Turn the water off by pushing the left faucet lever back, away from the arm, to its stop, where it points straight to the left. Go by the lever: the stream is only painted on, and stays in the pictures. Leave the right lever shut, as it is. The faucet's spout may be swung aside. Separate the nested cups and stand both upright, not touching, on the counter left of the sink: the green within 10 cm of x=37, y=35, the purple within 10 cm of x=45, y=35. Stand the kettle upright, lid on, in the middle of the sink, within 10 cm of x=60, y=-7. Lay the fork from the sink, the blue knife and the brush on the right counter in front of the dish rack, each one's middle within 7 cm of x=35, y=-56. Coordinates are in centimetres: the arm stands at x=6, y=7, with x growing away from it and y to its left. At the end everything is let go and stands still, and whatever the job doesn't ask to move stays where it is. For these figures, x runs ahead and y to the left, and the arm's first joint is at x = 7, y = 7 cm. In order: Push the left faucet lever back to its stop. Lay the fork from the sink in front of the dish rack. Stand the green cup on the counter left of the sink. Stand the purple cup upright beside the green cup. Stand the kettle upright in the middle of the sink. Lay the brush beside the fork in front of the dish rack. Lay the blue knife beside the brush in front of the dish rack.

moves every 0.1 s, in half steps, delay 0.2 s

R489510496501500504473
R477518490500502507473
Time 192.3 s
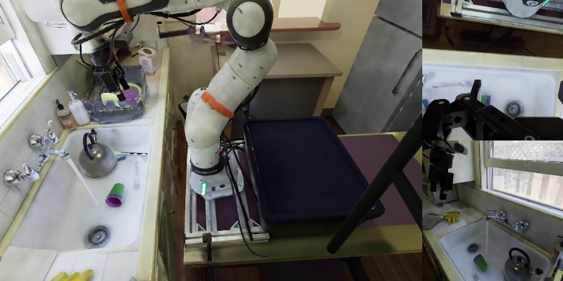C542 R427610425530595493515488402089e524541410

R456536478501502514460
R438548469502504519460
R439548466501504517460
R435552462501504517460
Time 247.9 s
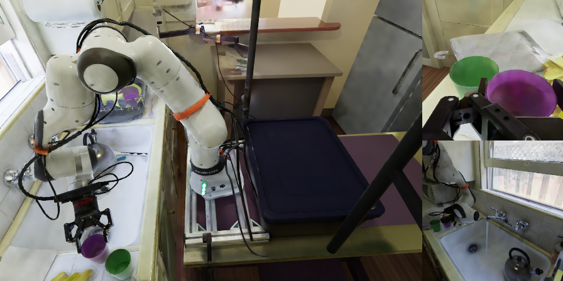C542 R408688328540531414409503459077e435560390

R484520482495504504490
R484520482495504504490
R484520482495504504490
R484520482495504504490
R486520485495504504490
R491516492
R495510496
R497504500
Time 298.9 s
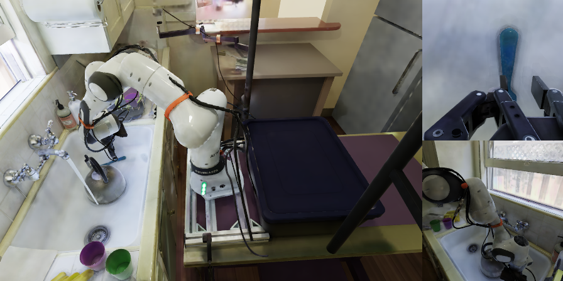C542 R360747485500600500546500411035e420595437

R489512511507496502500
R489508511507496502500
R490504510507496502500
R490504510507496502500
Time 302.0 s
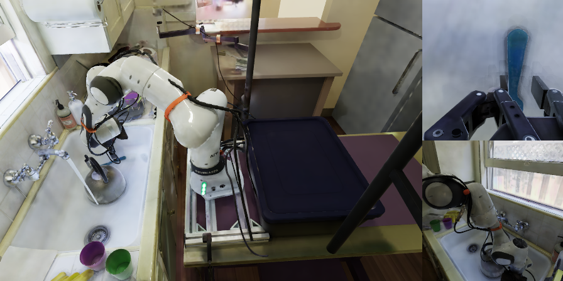C542 R359752486499600502548502412035e420600438

R495520504
R495518504
R495518504
R495512504
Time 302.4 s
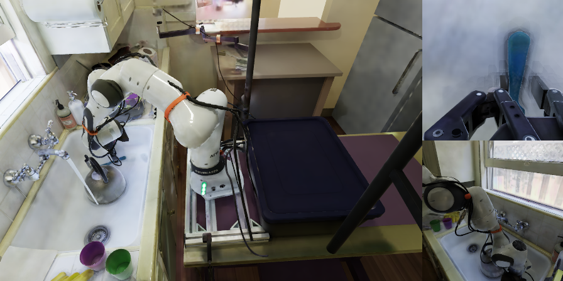C542 R360755486500600502548502412035e419603438

R494508502
R494504502
R496502501
hold
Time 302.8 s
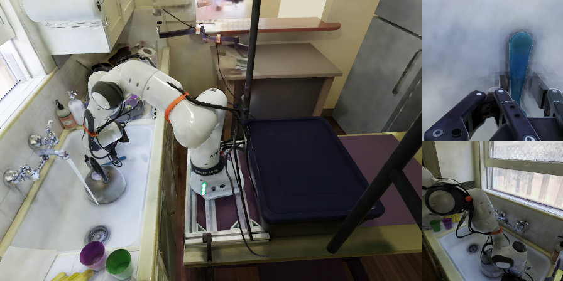C542 R360757486499600502548502412035e419605439

hold
hold
R498500501500500500466
R498500501500500500466
R498500501500500500468
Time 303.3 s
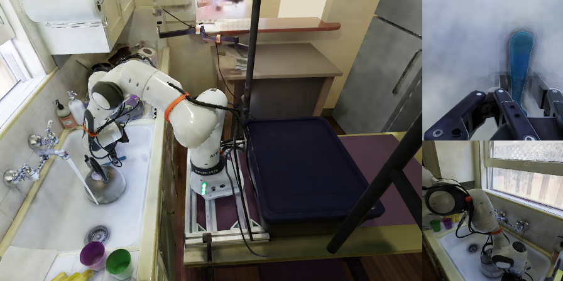C542 R359757486499600502548502412033e419605439

R498500501500500500478
R498500501500500500483
R500500500500500500483
R500500500500500500483
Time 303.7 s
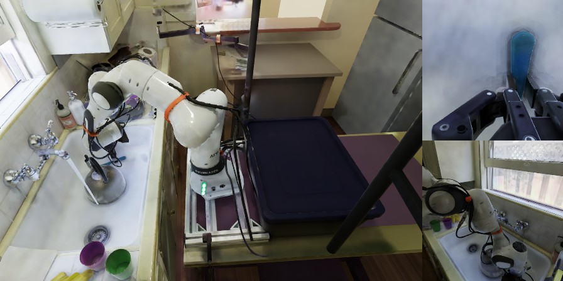C542 R359757487499600503548503412018e419605439

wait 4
R500486500
R500472500
R502438499
R504404499
R520366497499508498490
R542340493498514497490
R579342485495528494490
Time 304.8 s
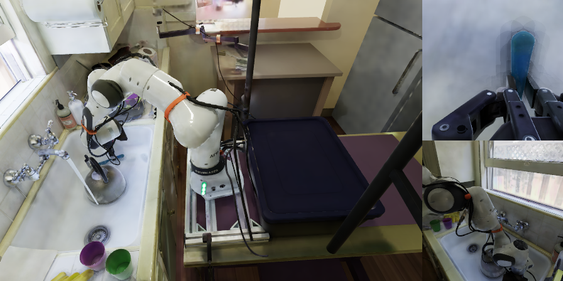C542 R356752488497600504548505412018e420601438

R580382476494524492490
R600396469494532492490
R608408467494542495490
R620404469494550495490
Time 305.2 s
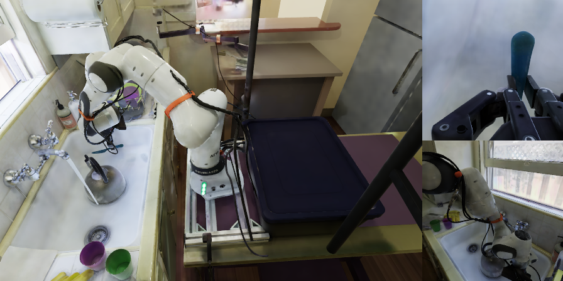C542 R360734491497600504538505408018e424585437

R627400475493554498490
R628396480494556499490
R625404482493554500490
R619414484493550500490
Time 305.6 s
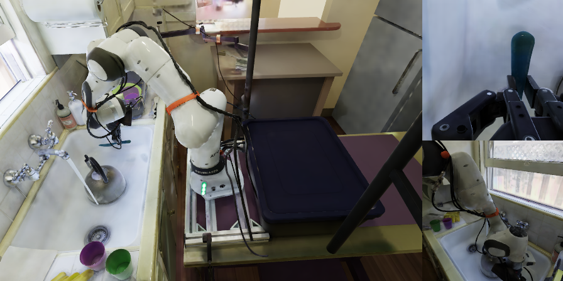C542 R374724491500600503516503401017e429574434

R602428482493542500490
R598436483493540500490
R595440485493540500490
R589444485493538500490
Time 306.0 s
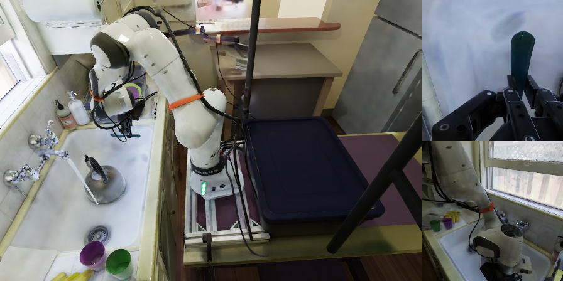C542 R389714494500600503493503400017e437563432

R591446488491540502490
R593446489491542502490
R587448489490540503490
R587450491491542505490
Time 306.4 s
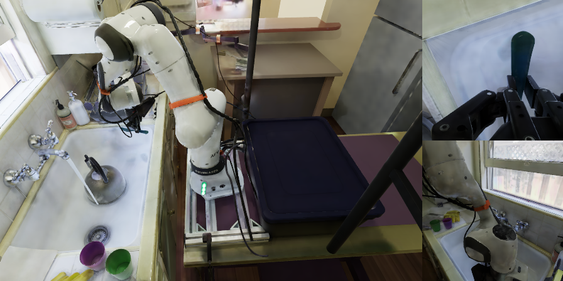C542 R401708497501600503475503403017e442557431

R585450495491544505490
R571458491491538505490
R568460500491542505490
R566462510491548505490
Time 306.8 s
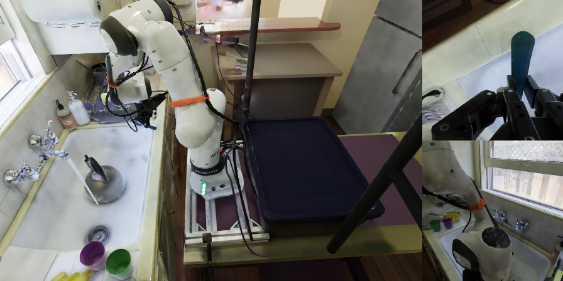C542 R414703502502600502456503410017e447553431

R562466525491554505490
R557468535489556506490
R541476544490556507490e519496518
R526482553492558506490
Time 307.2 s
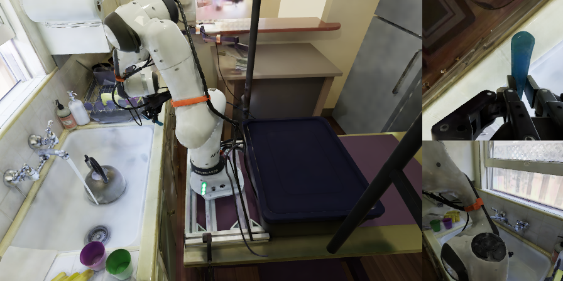C542 R424700508502600501437503422017e451551432

R509492564494558505490
R498502572495558504490
R488514580494558502490
R485520585496556501490
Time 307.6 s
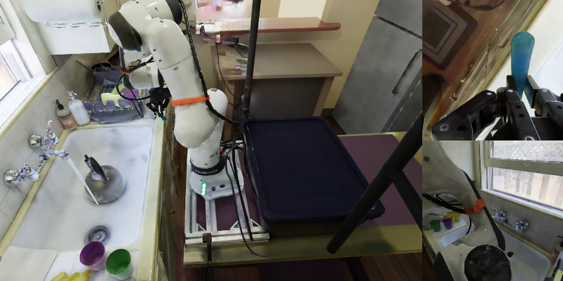C542 R429696518500600500418501443017e452552435

R484524591496556501490
R483524593496556501490
R481526593496554501490
R479526587496550501490
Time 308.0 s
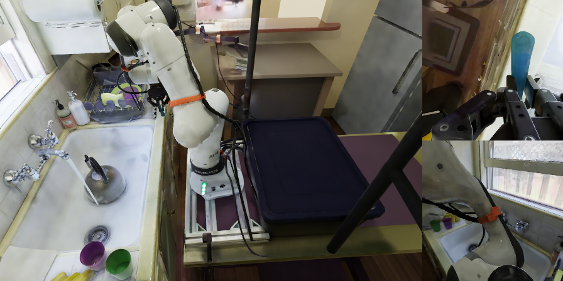C542 R427698531500600501405501468017e447558441

R480524569496538501490
R476530551494526502490
R475532537495518504490
R475532527495512504490
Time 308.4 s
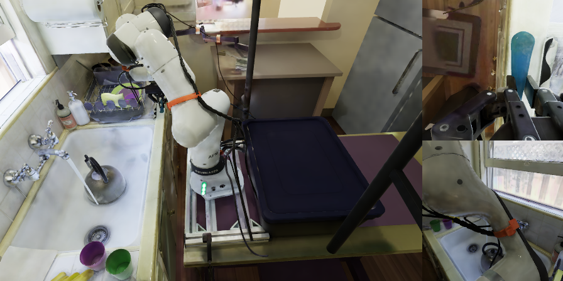C542 R426701543502600501401502489017e442567447

R475528519495508504490
R477518510494506505490
R480516503495504506490
R482514499495504506490
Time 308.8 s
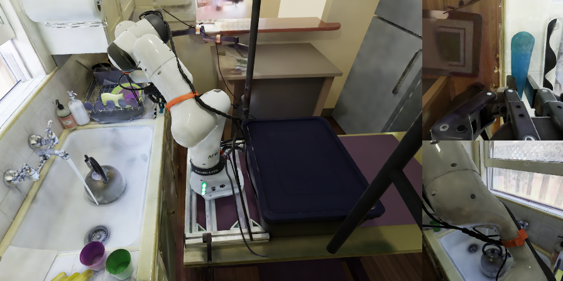C542 R424706548503600502400503494017e439574450

R482514496495504506490
R482514496495504506490
R482514496495504506490
R484516495495504506490
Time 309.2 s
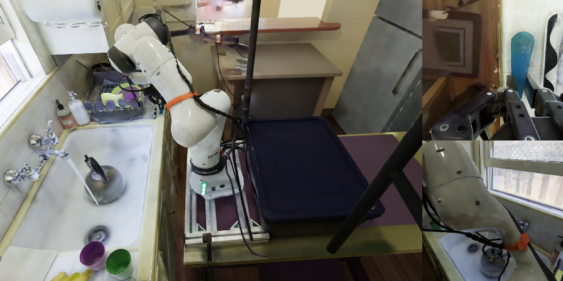C542 R423708549503600501400503495017e438576451

R485510497495502506490
R486506495495502506490
R486500495496502508490
R486498495496502508490
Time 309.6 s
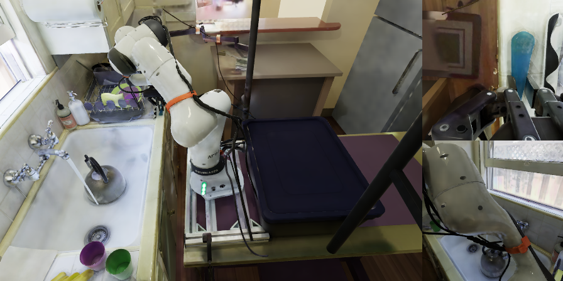C542 R423711549503600501400503495017e438578452

R488498494496502508490
R488498494495502506490
R488498494495502506490
R488498494495502506490
R487498493495502506490
R488498491495502506490
R490498493496502505490
R492498493496500505490
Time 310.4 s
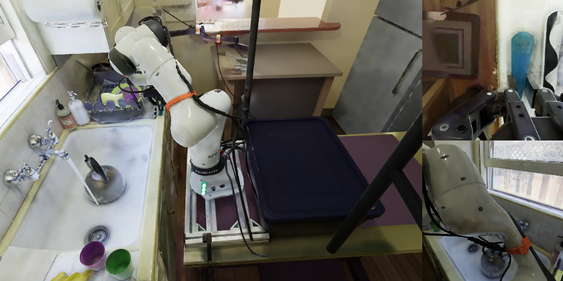C542 R422711549503600501400503496017e438578453

R492498493496500505490
R492498493
R492498493
R492498493
R494498495
R496496495
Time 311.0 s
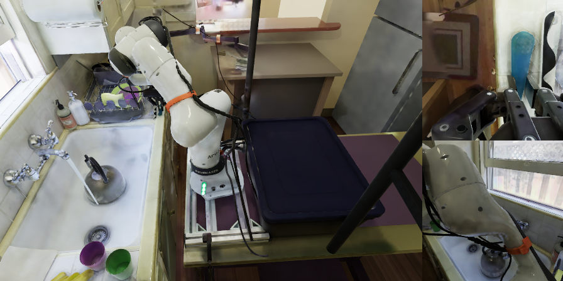C542 R422711549502600500400502497017e438578453

R498496497
R499496498
R499496498
R499496498
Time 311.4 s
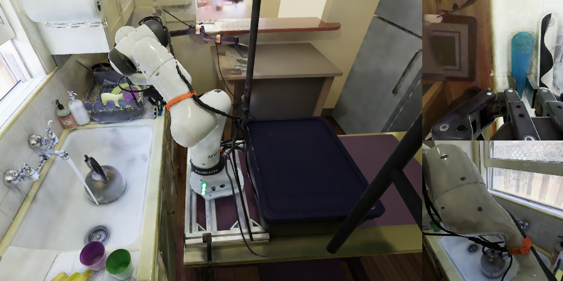C542 R421711549501600499400501497017e438578453

hold
hold
hold
hold
hold
